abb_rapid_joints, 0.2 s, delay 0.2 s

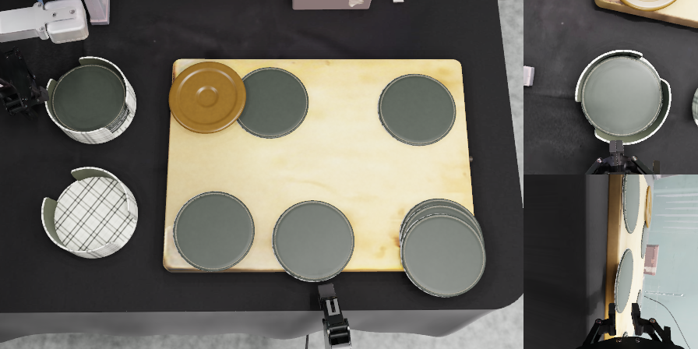R joints -46 73 -35 -122 -30 37 -44, 251 -263 41, 92 19 -35, 34 7 94, 19. L joints -72 29 83 -66 -16 45 -59, 512 128 44, 7 -25 -97, -96 -27 0, 0. Camera 157 -201 873, 29 3 -96, 3 -100 -2
T_ROB_R: MoveAbsJ [-45.8,73.4,-34.9,-122.2,-30.0,37.3,-44.0], vmax, fine, tool0;
T_ROB_R: g_MoveTo 19.2;
T_ROB_L: MoveAbsJ [-72.0,29.5,83.2,-66.2,-16.1,44.8,-58.8], vmax, fine, tool0;
T_ROB_L: g_MoveTo 0.0;

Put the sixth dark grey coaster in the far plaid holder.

T_ROB_R: MoveAbsJ [-42.5,70.4,-35.5,-119.8,-32.3,36.0,-40.7], vmax, fine, tool0;
T_ROB_R: g_MoveTo 20.2;
